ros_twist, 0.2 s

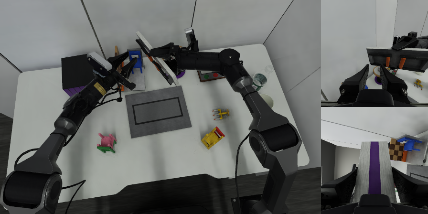R 504 -26 284, 30 93 -20, 12 -24 -96, 84. L 516 64 282, 69 -73 -2, -73 -69 -4, 30. Camera 109 12 860, 36 -4 -93, -12 -99 0

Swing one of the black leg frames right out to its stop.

right_twist: {linear: {x: 0.000, y: 0.000, z: 0.000}, angular: {x: 0.01, y: 0.00, z: 0.03}}
right_gripper: {position: 0.068}
left_twist: {linear: {x: -0.030, y: -0.060, z: -0.020}, angular: {x: -0.03, y: 0.02, z: -0.37}}
left_gripper: {position: 0.030}
